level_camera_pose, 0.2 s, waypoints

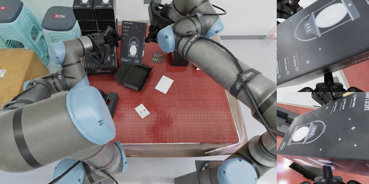R 44 626 598, -52 85 8, -10 -16 98, 0. L -80 634 623, 69 38 61, -29 92 -25, 0. Camera 928, 0 88 47, 100 0 0
R511656400448585508490484598000 L480658406569538561471592475000

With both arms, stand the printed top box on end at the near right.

R512656398448585508489484598000 L482658405570538561471593476000
